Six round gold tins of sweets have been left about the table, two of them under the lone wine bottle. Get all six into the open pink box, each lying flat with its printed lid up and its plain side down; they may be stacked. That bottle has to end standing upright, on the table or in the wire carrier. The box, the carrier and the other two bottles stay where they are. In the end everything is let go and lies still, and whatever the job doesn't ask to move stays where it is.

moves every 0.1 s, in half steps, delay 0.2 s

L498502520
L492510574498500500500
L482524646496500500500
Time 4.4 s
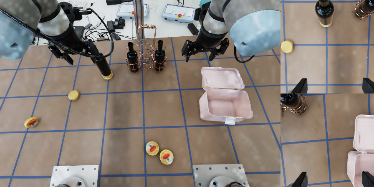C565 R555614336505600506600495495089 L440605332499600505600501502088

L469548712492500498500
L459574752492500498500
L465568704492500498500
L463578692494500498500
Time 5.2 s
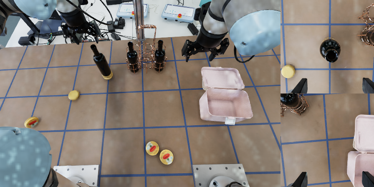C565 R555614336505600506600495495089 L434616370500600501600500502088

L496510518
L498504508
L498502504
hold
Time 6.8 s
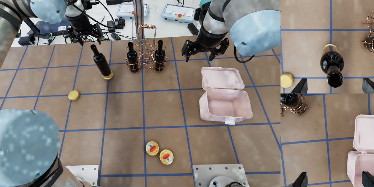C565 R555614336505600506600495495089 L433625376500600500600500502088

L504530496500500500492
L502526496
L502524496
L502522498
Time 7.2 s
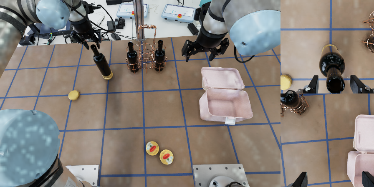C565 R555614336505600506600495495089 L434630376500600500600500502055

L502516498
L502510498500500500460
L502506498500500500460
L502502498500500500460
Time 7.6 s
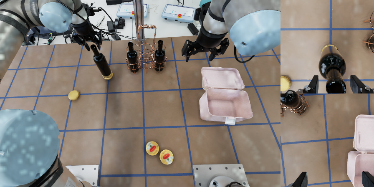C565 R555614336505600506600495495089 L434633376500600500600500502055

hold
L502500498500500500460
L500498498500500500470
L500498498500500500470
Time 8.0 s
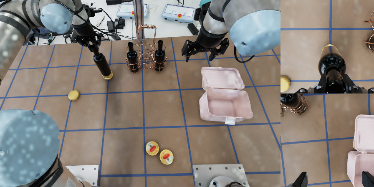C565 R555614336505600506600495495089 L434633376500600500600500502030

L500498498500500500470
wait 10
L500492502
L500486502
L500474502
L500466500
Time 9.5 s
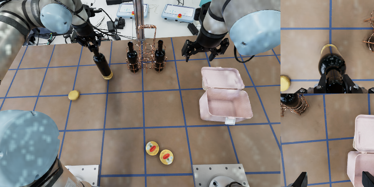C565 R555614336505600506600495495089 L434633376500600500600500502031

L500464500
L500472500
L500480500
L500488500
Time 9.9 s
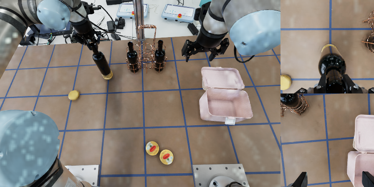C565 R555614336505600506600495495089 L434630376500600500600500502031

L500494500
hold
hold
hold
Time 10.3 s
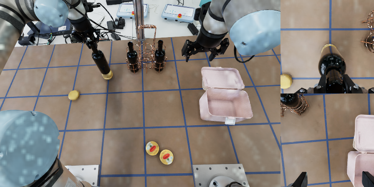C565 R555614336505600506600495495089 L434628376500600500600500502031

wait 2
L456510520
L354526560
L250542591
L270540583
L272540571
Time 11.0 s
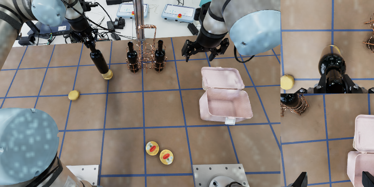C565 R555614336505600506600495495089 L428628378500600500600500502031

L342530543
L398522526
L442514514
L472508508
